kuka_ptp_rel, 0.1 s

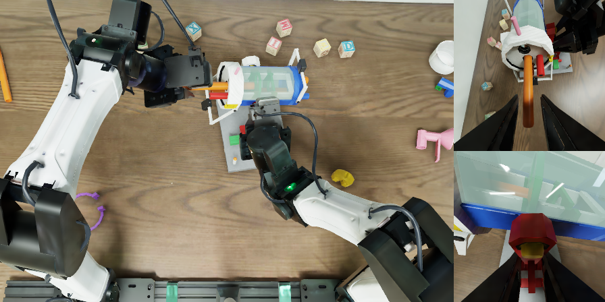R joints 37 93 34 26 25 15, 367 -59 100, 86 13 -49, 16 -99 2, 27. L joints -12 103 89 -53 30 71, 393 86 192, 24 -55 -80, -97 -9 -23, 35. Camera 40 33 856, 32 -3 -95, 0 -100 4

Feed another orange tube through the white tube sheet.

R: GRIP(0.0)
L: PTP_REL {A1 1.14, A2 1.82, A3 2.55, A4 -2.94, A5 2.80, A6 -0.57}
L: GRIP(35.8)
